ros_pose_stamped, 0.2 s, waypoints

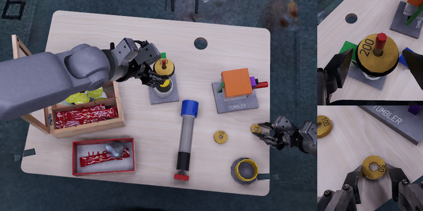R 460 -308 11, 31 57 -76, 88 -48 0, 34. L 572 19 207, 38 -55 -74, -82 -57 0, 69. Camera 169 -5 1165, 29 3 -96, 9 -100 0
right_pose: {position: {x: 0.4603, y: -0.3085, z: 0.0108}, orientation: {x: -0.807, y: -0.481, z: -0.297, w: 0.174}}
right_gripper: {position: 0.0336}
left_pose: {position: {x: 0.5722, y: 0.0190, z: 0.2066}, orientation: {x: 0.827, y: -0.435, z: 0.316, w: 0.166}}
left_gripper: {position: 0.0694}

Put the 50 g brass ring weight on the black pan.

right_pose: {position: {x: 0.4611, y: -0.3075, z: 0.0116}, orientation: {x: -0.806, y: -0.482, z: -0.296, w: 0.174}}
right_gripper: {position: 0.0000}
left_pose: {position: {x: 0.5723, y: 0.0190, z: 0.2068}, orientation: {x: 0.827, y: -0.435, z: 0.316, w: 0.165}}
left_gripper: {position: 0.0703}
